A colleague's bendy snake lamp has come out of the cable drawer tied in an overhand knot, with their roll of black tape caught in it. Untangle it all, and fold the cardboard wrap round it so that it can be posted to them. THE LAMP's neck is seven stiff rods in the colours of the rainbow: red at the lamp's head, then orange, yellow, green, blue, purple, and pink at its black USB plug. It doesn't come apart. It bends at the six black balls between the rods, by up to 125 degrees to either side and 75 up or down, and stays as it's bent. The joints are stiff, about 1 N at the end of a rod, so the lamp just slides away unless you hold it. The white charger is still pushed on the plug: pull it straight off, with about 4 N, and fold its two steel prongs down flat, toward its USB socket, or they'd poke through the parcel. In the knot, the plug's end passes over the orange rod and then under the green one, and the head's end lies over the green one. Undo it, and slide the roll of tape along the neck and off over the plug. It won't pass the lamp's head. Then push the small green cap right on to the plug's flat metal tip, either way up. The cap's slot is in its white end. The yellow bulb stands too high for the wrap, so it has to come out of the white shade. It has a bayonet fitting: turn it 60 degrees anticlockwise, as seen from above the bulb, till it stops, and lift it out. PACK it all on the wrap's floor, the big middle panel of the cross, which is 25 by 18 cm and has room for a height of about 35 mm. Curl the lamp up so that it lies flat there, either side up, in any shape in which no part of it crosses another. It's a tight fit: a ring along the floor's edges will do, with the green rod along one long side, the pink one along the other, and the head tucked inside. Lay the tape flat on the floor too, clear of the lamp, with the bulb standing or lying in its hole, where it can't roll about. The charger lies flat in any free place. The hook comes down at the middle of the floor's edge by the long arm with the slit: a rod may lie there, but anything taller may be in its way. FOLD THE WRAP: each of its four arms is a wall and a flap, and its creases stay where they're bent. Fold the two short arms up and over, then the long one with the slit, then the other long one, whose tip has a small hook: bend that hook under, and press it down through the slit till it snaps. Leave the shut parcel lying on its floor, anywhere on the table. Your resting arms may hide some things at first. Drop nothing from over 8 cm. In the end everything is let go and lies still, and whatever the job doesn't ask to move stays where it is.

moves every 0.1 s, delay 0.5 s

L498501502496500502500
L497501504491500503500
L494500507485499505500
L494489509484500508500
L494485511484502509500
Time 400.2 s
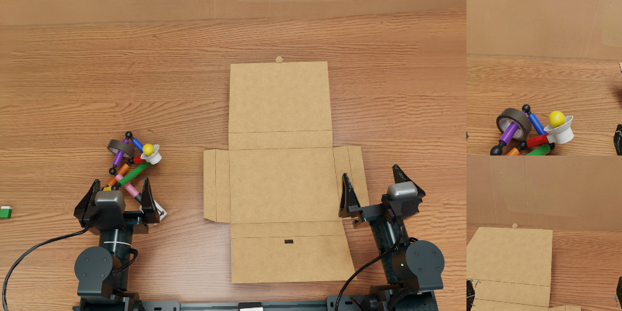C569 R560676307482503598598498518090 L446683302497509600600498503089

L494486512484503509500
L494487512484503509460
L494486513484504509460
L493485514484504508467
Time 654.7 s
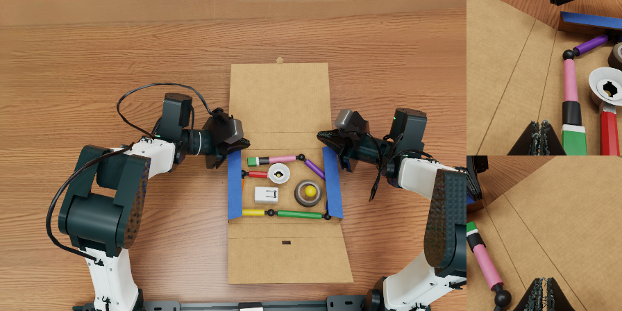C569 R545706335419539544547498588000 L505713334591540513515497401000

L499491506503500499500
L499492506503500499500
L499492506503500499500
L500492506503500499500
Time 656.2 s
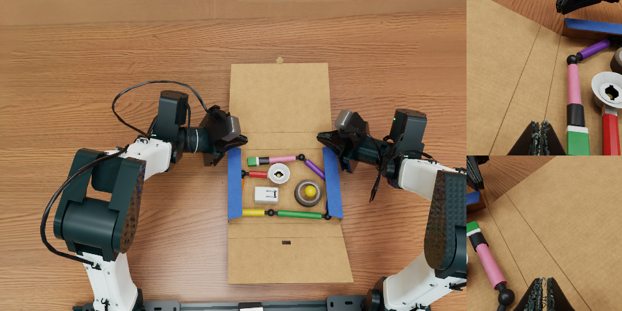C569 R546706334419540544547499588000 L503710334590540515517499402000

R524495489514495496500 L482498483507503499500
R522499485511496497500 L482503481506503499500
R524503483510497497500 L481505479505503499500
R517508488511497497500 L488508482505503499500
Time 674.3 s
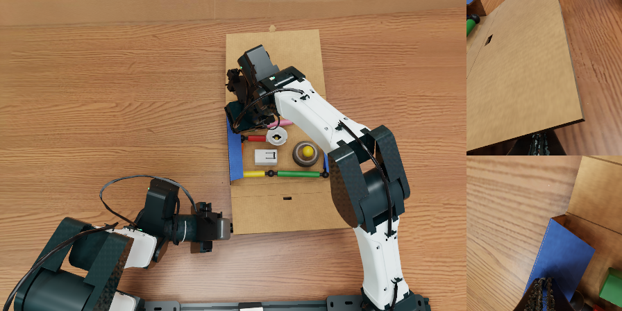C569 R496712345455589505582539541000 L500717287592540506502511401000

R510519499498502494500 L502469536513501493500
R510519499498502494500 L502469538514501493500
R510519499498502494500 L502473538514502493500
R510519499498502494500 L502475538515502493500
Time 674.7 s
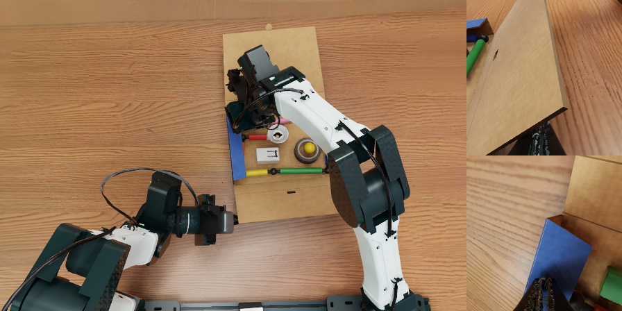C569 R496712345456589506583538541000 L503711291593536508502516401000

R510519498498502494500 L501477539518501493500
R510519499498502494500 L501479538519501493500
R510519498498502494500 L500481538512501496500
R510519499498501494500 L499482538506501499500
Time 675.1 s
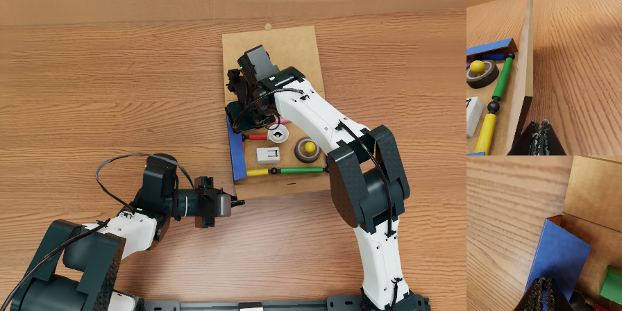C569 R496712345456590506583538541000 L503705301595530511503525403000

R507514498498501496500 L499482536505500500500
R503509498498500498500 L498483533507500500500
R500502503498500500500 L497488529506500500500
R497495507499500501500 L497491527506500500500
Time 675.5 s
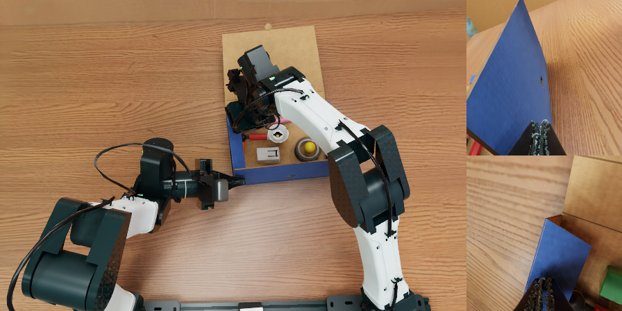C569 R496712345456590506583538541000 L503701311597523513504538408000

R498487513 L497494524506500500500
R501480518500499503500 L497497522505500500500
R504471520502499503500 L497500521504499501500
R507463522505499504500 L497503520503499501500
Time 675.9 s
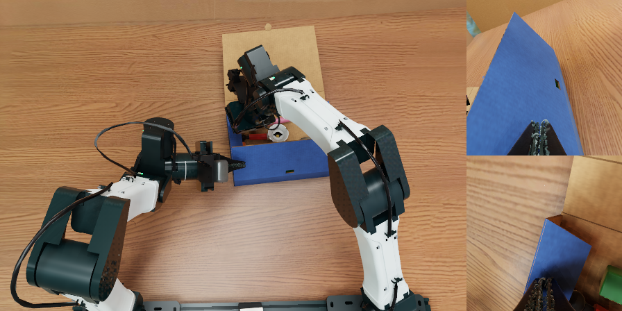C569 R496712345456590506583538541000 L503698319597523512502537407000

R510463521506499504500 L496510522503499502500
R510467518506499504500 L495516524502500502500
R507475514506499503500 L493522524502499504500
R503480512506499503500 L492523522502499505500
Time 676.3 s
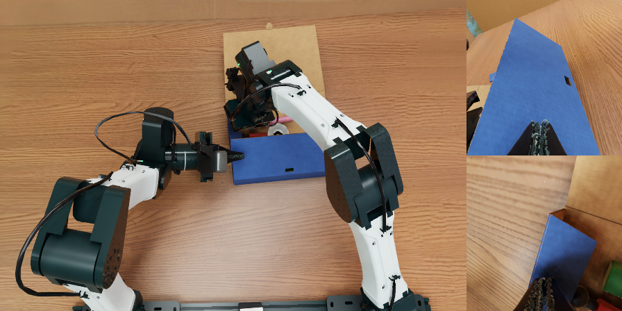C569 R496711345458591500584539539000 L503699324597524511501538408000

R502481511506499503500 L492519519503498505500
R502481511505499503500 L493517517504498505500
R502481511505499503500 L493516515504498506500
R501481512506499503500 L493515514503497506500
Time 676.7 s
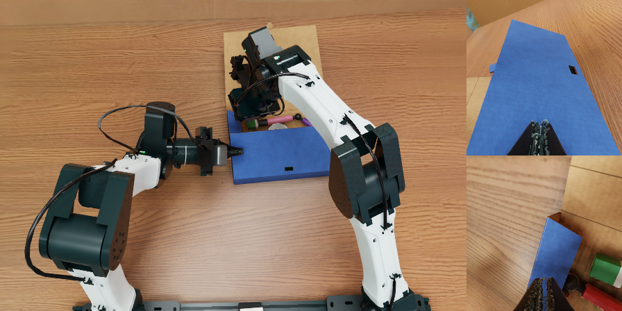C569 R498705347457590500583540538000 L502703328596526510499537407000

R502482512506500503500 L493514513503497506500
R502483512505500503500 L493513513502496506500
R502483511505500503500 L494511510501497505500
R502483512505500503500 L495509507501497504500
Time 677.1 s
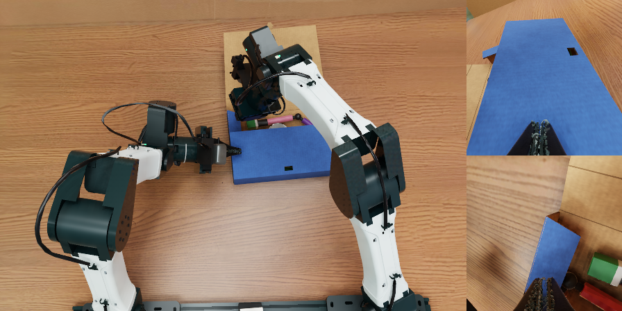C569 R499705347457590500583540539000 L501709330595529508497536407000

R502483512505500503500 L497508504500497504500
R502483512506500503500 L498508501499498504500
R502483511505500503500 L498508501499498503500
R502483511505500503500 L498508502500498503500
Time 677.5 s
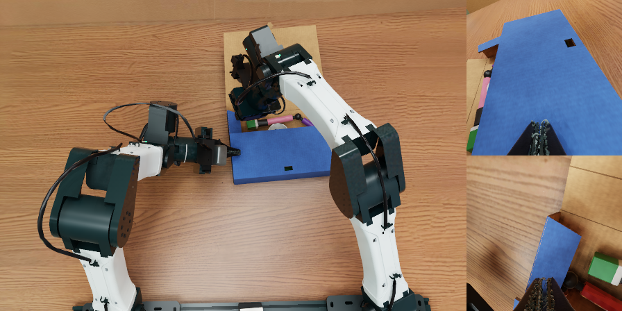C569 R499705347457590500583540539000 L501711330595531507495536407000

R502483511505500503500 L498507502500498503500
R502483511505500503500 L498507502500498503500
R502483511505500503500 L498507502500498503500
R502483511505500503500 L498507502500498503500
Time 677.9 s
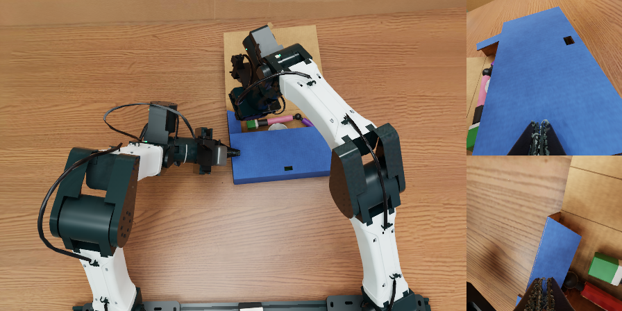C569 R499704347457590500583540539000 L500712330594532507495536407000

R502484510505500502500 L498507502500498503500
R501488507504499502500 L498507502499498503500
R500491503503499501500 L498505501499498502500
R499492502 L499504501
R499492502 L499503501
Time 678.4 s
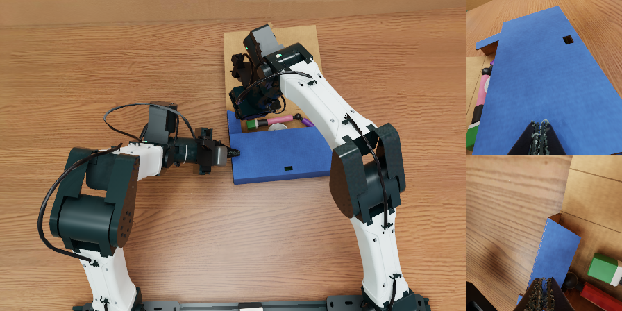C569 R499704348456590501583540539000 L500712330594532507495536407000

R499492502 L499502500
R499492502 L499502500
R499492502 L499502500
R499493502 L500502500
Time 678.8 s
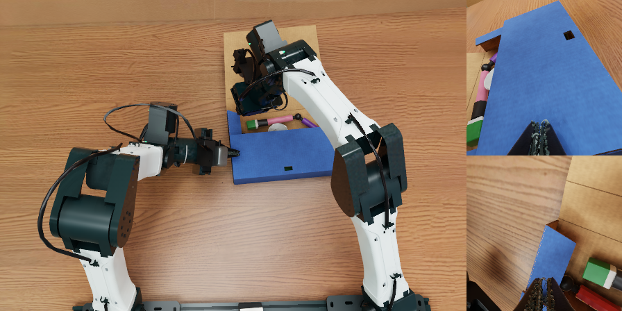C569 R499702350455589502582540540000 L500713330594534508495536407000

R500493501 L500502500
R500494501 L500502501
R500494501 L499502500
R500495501
R500495500
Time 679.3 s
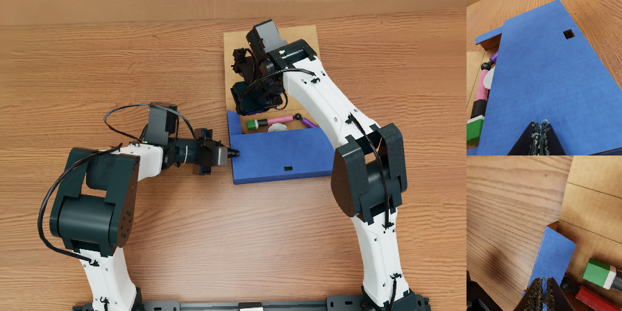C569 R499702350455589503582540540000 L500713330594534508495536407000

R500495500
R500495500
R500495500
R500495500
R500495500
R500495500
R500494492505495497500
R500493483509491494500
R506494479513486491500 L499496501501500499500
R511498479515483489500 L497491502502500497500
R514504481514481487500 L495486503500500497500
R517508483514480486500 L493481504499499497500
R517509485513480485500 L489472516500497496500
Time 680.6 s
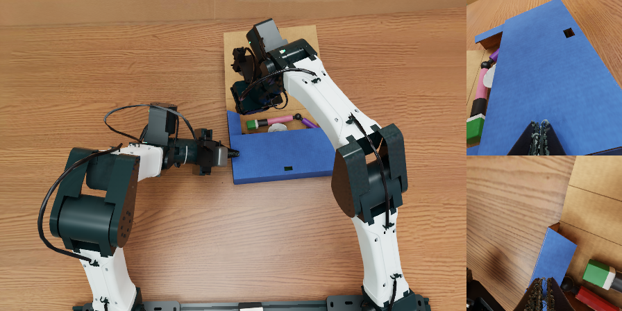C569 R499701350455589504581539543000 L500713330593535509495536407000

R516508486513480486500 L486463529501496495500
R512506489510485488500 L489462531504496495500
R511506489509486489500 L493463538505495494500
R510507489508487489500 L495469540502494493500
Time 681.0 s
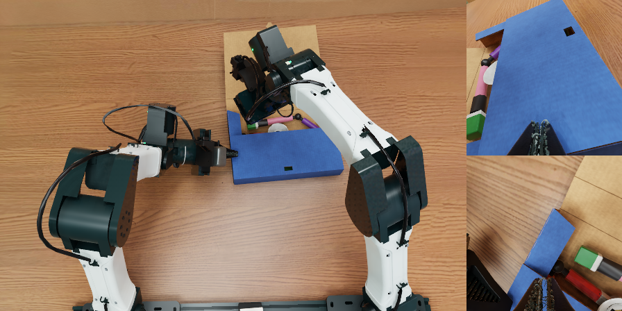C569 R503698345460591512576526560000 L499713330593535509496534406000

R511507488508486489500 L494472547499493493500
R511507488508486489500 L493479548495492493500
R511506488508486488500 L493482548495492492500
R511506488508486488500 L493482548495491492500
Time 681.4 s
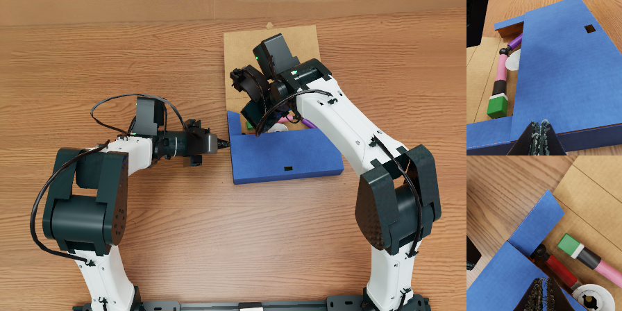C569 R508698342466593517566511574000 L494710335593535513503529404000

R511507487508486488500 L493484547494491491500
R511507486507486488500 L492487547493491491500
R511507485507486487500 L491489547493491491500
R508507488505489490500 L493488535495494493500
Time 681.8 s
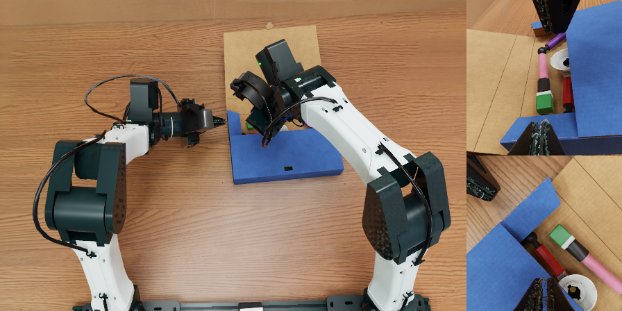C569 R511698340471593521557499582000 L491707349592531522513527405000

R508507488505490489500 L493490535496494494500
R509508488506489489500 L493490539497494493500
R510508486506488488500 L492493546497492493500
R509508488505490490500 L493493534497494494500
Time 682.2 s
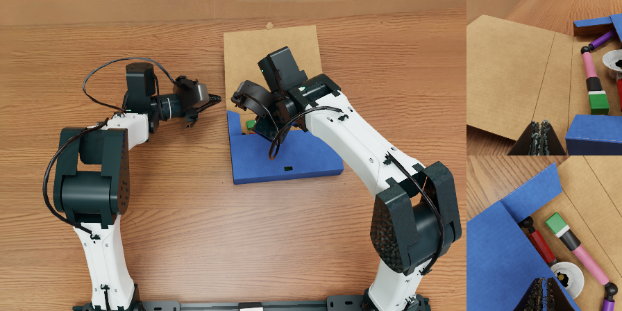C569 R515698338475594525545488589000 L488708363591527531526520406000

R509508488505490489500 L493495534497494494500
R509510487505489488500 L494495538499494494500
R510510485505488487500 L492498544499493494500
R508520488503491489500 L502498538498495495500
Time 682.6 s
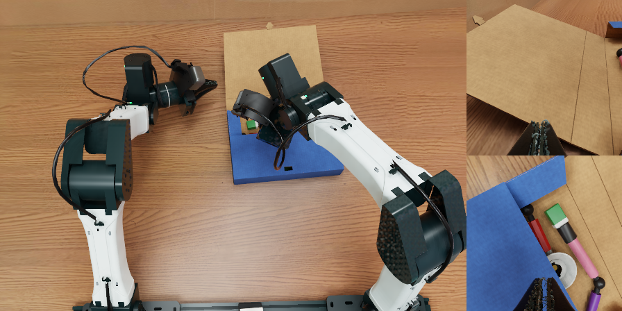C569 R517697336479593529534479592000 L486710374589525538536512407000

R507531491501495491500 L512494532499497496500
R506536490498497493500 L514487521502499497500
R506536488495498493500 L512483512503501498500
R505534488495499494500 L513483506503503499500
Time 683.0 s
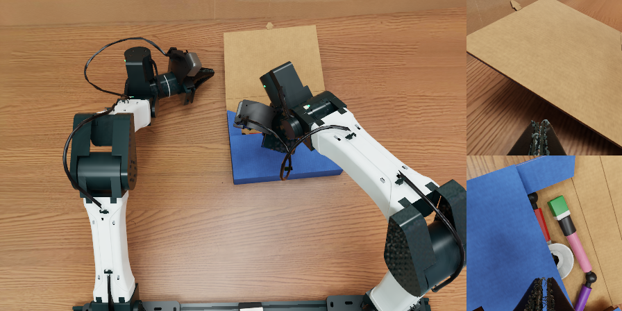C569 R520697334482593532522472593000 L484714384587523544544505410000

R505533488495500494500 L512483505505503499500
R506536486493500494500 L511484504505504499500
R505536487493500494500 L511485503505504499500
R504532488494500494500 L511485502505504499500
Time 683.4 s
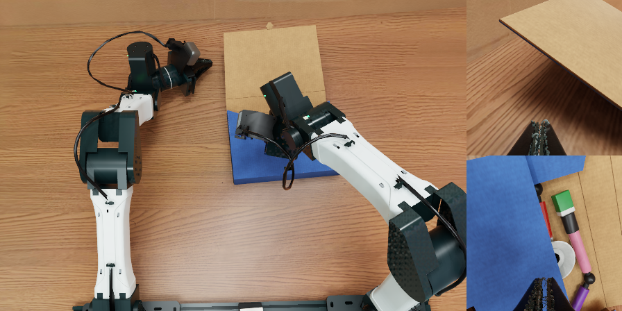C569 R521701333484592535515467593000 L483718393584523549551499414000

R505531488494500494500 L511484502505504499500
R505530488494500494500 L511484502505504499500
R505531488494500494500 L511484502505504499500
R505532487494500494500 L511484502505504499500
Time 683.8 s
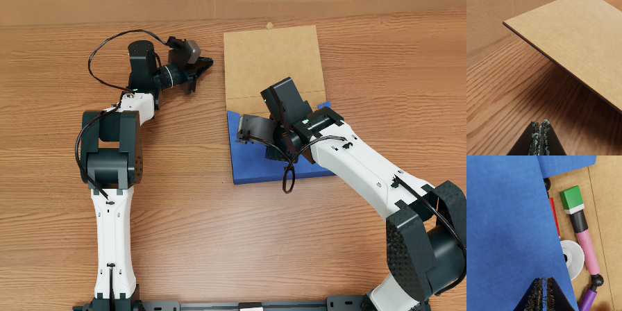C569 R522704332485593534515468593000 L483718393584523550552499414000

R505532487494500494500 L511484502506504499500
R505531487494500494500 L511484502506504499500
R504529487494500495500 L511485502505504500500
R504526488495500495500 L511485502505504500500
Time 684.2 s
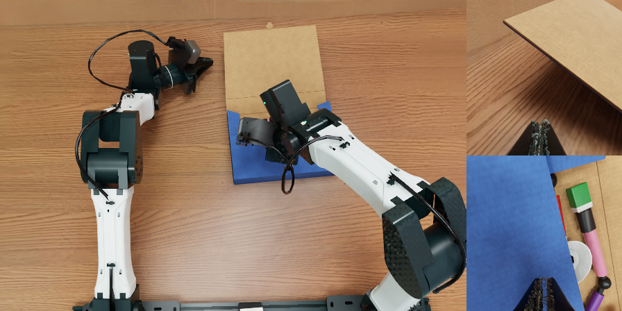C569 R522707332485593533514469594000 L483718393584523550552498414000

R504524488495500495500 L511485502505504500500
R504524489495500495500 L511484502505504499500
R504524489495500495500 L511484502505505499500
R504524489495500495500 L511484502505505499500
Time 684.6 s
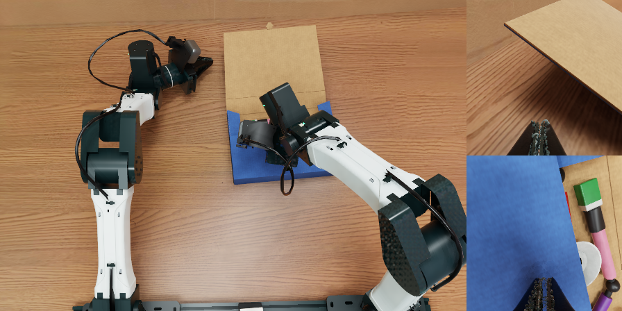C569 R522709331486594532514470594000 L483717393584522550552499414000

R504524489495500494500 L511484502506505499500
R504524489495500494500 L511484501506505499500
R504519490496500495500 L511484501505505499500
R504514492497500497500 L511484501505505499500
R504513492497500497500 L511484501505505499500
R503513493497500497500 L511484501506505499500
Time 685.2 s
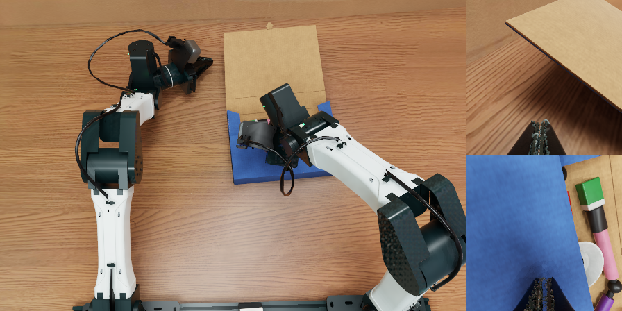C569 R522710331486594532514470594000 L483718394583523550552498415000

R503512494498500497500 L511484501506505499500
R503512494498500497500 L511486500505504499500
R503512494498500497500 L510487500505504499500
R503512493497500497500 L509487500504504499500
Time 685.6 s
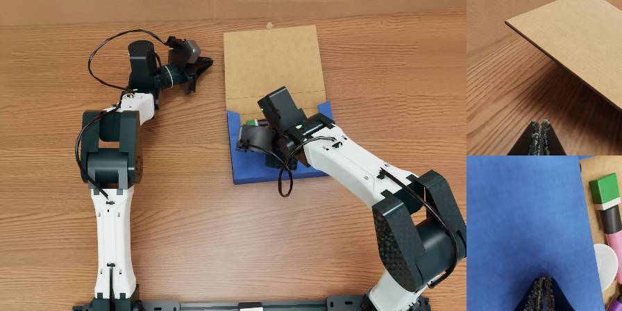C569 R523712330488595530513472595000 L483718394583523550552498415000

R503512493497500497500 L508488500504504500500
R503512493497500497500 L508488500504504500500
R503511493497500497500 L508488500504504499500
R503511493497500497500 L508487501504504499500
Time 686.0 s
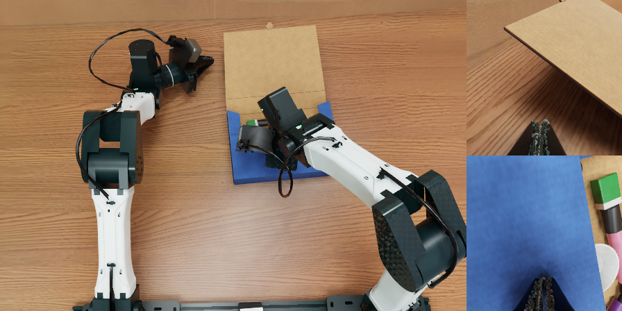C569 R523712330488595530513472595000 L483717394584522550552499414000

R503511494497500497500 L508487501504504499500
R503512493497500497500 L508487501504504499500
R503511493497500497500 L508488500504504500500
R503512493497500497500 L508489500504504500500
